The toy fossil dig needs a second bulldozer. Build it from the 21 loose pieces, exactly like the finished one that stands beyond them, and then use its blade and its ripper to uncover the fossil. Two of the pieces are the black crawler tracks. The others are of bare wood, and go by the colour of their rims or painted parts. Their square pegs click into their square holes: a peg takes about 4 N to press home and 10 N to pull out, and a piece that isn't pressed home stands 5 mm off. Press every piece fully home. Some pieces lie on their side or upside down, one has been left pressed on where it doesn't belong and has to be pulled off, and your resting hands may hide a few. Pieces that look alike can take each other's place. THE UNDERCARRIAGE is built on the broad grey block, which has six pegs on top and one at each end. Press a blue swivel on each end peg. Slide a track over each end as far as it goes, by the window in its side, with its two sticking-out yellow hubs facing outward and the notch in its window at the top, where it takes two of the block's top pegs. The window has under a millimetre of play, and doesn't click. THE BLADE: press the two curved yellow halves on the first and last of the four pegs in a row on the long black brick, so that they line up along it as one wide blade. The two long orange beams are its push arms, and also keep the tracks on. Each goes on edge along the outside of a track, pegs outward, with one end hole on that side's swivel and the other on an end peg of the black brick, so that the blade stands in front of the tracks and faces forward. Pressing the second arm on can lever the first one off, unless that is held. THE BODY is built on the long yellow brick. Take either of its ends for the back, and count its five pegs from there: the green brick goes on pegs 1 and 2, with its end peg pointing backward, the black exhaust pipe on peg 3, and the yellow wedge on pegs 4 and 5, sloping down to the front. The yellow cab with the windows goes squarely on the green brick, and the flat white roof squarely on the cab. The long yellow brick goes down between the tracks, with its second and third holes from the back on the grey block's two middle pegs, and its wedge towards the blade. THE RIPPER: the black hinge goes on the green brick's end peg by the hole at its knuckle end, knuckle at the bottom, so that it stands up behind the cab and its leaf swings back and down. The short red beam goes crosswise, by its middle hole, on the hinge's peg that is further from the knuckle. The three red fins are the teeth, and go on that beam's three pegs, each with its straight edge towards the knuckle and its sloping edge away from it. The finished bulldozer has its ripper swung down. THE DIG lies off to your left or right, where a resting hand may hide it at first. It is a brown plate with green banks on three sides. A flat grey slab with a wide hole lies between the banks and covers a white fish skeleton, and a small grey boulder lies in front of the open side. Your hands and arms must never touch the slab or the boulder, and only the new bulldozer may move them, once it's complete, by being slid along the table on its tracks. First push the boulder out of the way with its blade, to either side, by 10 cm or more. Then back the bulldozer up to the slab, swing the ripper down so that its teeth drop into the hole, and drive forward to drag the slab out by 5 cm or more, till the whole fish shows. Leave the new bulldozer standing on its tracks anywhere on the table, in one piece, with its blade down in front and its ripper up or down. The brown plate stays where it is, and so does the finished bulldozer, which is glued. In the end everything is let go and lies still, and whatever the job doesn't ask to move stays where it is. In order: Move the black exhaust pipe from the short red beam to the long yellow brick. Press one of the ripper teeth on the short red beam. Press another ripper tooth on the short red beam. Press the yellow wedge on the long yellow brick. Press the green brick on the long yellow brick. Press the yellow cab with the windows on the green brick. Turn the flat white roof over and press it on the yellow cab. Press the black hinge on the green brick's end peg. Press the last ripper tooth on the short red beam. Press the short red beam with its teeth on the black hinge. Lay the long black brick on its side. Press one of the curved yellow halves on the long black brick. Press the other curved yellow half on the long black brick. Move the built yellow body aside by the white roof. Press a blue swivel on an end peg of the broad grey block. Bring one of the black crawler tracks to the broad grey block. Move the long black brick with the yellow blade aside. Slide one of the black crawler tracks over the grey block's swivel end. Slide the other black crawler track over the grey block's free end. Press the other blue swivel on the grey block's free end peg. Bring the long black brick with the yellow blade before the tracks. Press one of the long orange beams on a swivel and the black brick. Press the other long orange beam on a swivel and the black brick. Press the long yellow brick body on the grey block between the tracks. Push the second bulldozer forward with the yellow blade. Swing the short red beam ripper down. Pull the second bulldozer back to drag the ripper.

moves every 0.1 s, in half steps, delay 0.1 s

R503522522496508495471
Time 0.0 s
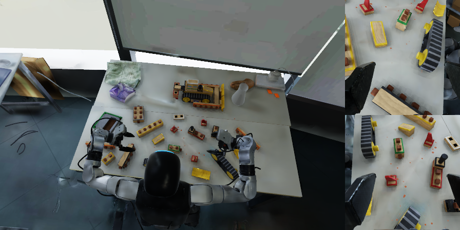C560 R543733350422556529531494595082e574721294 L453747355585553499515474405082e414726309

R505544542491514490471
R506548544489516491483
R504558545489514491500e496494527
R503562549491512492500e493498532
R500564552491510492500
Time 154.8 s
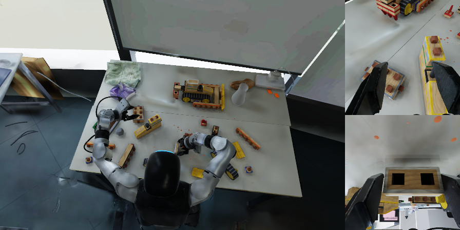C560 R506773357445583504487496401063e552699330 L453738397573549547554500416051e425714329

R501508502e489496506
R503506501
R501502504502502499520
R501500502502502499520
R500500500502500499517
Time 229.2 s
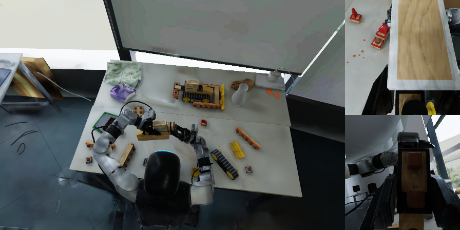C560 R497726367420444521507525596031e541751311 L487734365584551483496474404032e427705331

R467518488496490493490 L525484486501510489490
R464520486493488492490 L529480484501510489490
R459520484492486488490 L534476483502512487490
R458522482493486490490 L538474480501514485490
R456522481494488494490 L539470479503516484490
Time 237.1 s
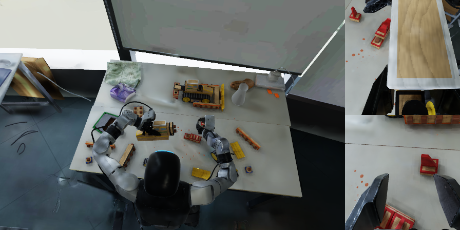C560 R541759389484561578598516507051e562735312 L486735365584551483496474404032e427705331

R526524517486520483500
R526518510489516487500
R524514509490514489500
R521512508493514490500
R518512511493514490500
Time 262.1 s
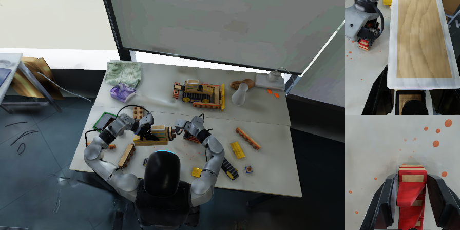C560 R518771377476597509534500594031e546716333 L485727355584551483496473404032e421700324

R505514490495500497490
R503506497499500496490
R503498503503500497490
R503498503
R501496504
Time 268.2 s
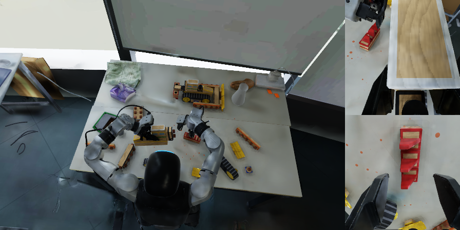C560 R527758374501600500533500594051e543702335 L485728355583553483496476403032e421701324

R497540503 L485554532523502512490
R497528503 L485550530520502510490
R498520501 L488536523515502508490
R498520501 L492530520514502506490
R498522501 L493526517515502508490
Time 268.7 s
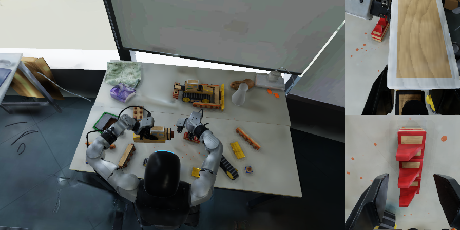C560 R527765374501600500534500594051e542707335 L483737361580560490495490401032e422703325

R498522501 L492526515515502508490
R498518501 L494522513513502506490
R498514501 L495518510510502505490
R498514501 L496510506505500503490
R500516500 L497506503
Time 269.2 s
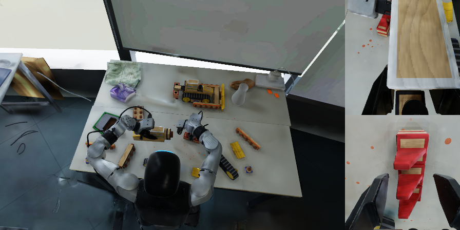C560 R527769374501600500534500594051e542709335 L482741363577563493493498400032e422705326

R500516500 L498504501
R499512498 L498504501
R497510499 L498504501
R497508499 L498504501
R497506499 L498504501
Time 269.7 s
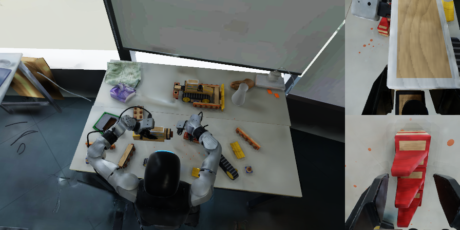C560 R527771374501600500534500594051e542711335 L482741363577564494493498400032e422705326

R497504499500500500460 L498504501
R500504500500500500460 L498504501
R499504498500500500462 L498504501
R499504498498500501470
R499504498498500501470
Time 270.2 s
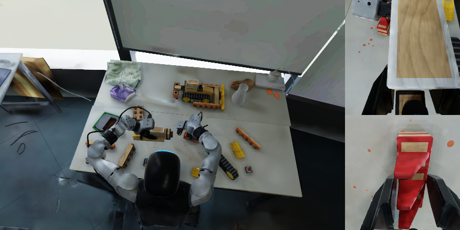C560 R527771374501600500534500594031e541711335 L482741363577564494493498400032e422705326

R499504498498500501470
R499504498
R499504498
R499504498
R499504498
R499504498
R499504498
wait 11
R499488498
R499472498
R499466498510490505490
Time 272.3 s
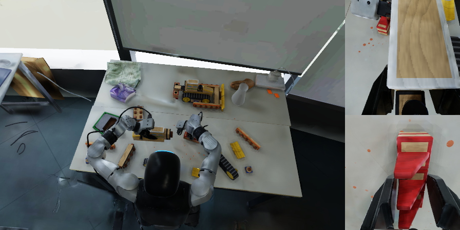C560 R527771374500600499534501594031e542711335 L482742363577564494494498400032e422705326

R502462506523482512490
R495464504531474519490
R484466501532468521490
R479462500533468523490
R475458502535468522490
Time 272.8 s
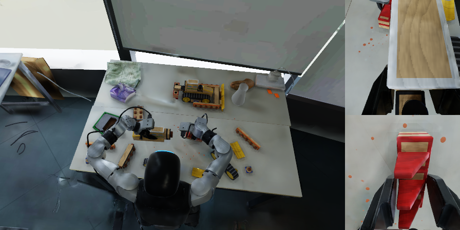C560 R529766373491599514521488597031e553708330 L482742363577564494494498400032e422705326

R477458499535468524490
R475456500535466524490
R474454498535466524490
R474454498535466524490
R476454497536468522490
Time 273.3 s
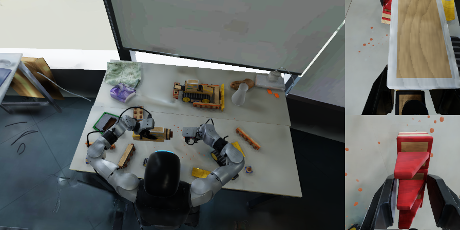C560 R527761371471591530503469595031e564708320 L482742363577564494494498400032e422705326

R476452497536468522490
R473450496538468521490
R475452495537468524490
R475452493537468524490
R477452493537468524490
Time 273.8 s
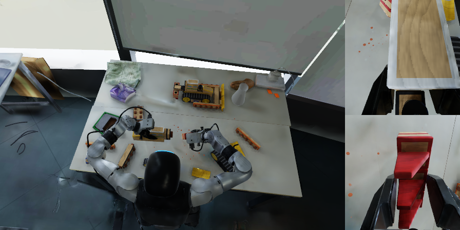C560 R524755369449576541490448585031e570708311 L482742363577564494494498400032e422705326

R482452495538470521490
R481452493538470521490
R481454493536470522490
R480456492536470522490
R480458492536472522490
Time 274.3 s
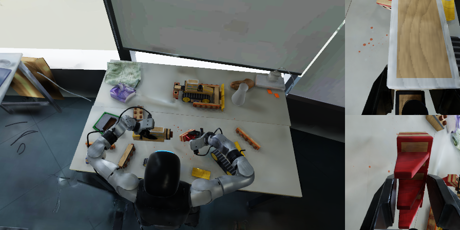C560 R520749366430557543482427566031e572709307 L482742363577564494494498400032e422705326

R480458492535472524490
R481460493535472524490
R481460493535472522490
R483464493535472522490
R485466492535472522490
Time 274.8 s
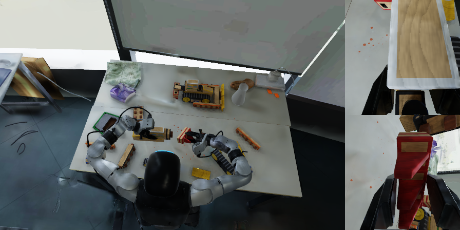C560 R515744363413535536483411543031e571714309 L482742363577564494494498400032e422705326

R486468494535472522490
R486468496534474521490
R494474500524484515490e481528519
R496476499521486514490e479526519
R492474502524484517490
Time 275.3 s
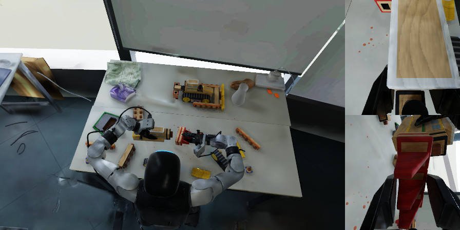C560 R512742361404516523489403522031e566722315 L482742363577564494494498400032e422705326

R490476503524484515490
R494480502523484514490
R495478504526484515490
R492484502523484514490
R501490504514492506490e491480518
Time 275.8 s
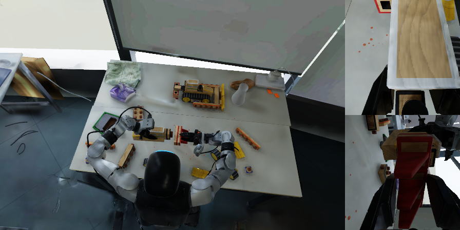C560 R508739361401502511499400506031e559726321 L482742363577564494494498400032e422705326

R503492503509498501490e502482506
R501490502
R496482501506498506490
R499482503506498504490
R499484503
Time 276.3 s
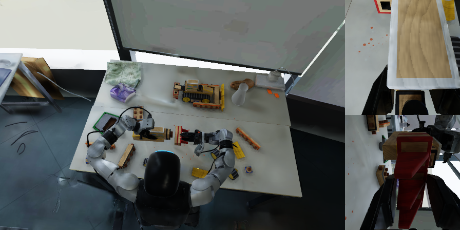C560 R509740361400501509499400502031e558725323 L482742363577564494494498400032e422705326

R499484503
R499484503
R497484503504500505490
R497482503504500505490
R499482503504500505490
R499482503506500504490
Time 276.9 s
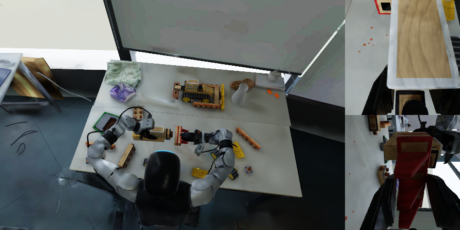C560 R509740361400502509498400503031e558724323 L482742363577564494494498400032e422705326

R499482503506500504490
R499482503506500504490e509472501
R499482503506500504490
R499484503504500505490
R494486500502500508490
